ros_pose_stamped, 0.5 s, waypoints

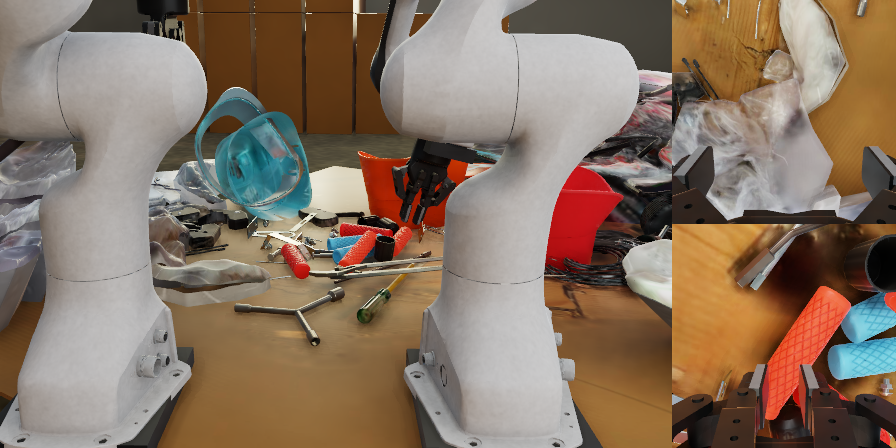R 528 -189 70, -1 27 -96, -27 93 26, 20. L 334 216 323, 2 1 -100, -100 2 -2, 85. Camera -678 -49 408, 96 1 -29, 1 -100 0
right_pose: {position: {x: 0.5283, y: -0.1892, z: 0.0700}, orientation: {x: -0.136, y: 0.981, z: 0.136, w: 0.015}}
right_gripper: {position: 0.0196}
left_pose: {position: {x: 0.3336, y: 0.2159, z: 0.3227}, orientation: {x: -0.700, y: 0.714, z: -0.004, w: 0.011}}
left_gripper: {position: 0.0849}

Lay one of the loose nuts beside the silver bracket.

right_pose: {position: {x: 0.5268, y: -0.1296, z: 0.0776}, orientation: {x: -0.453, y: 0.886, z: 0.098, w: 0.003}}
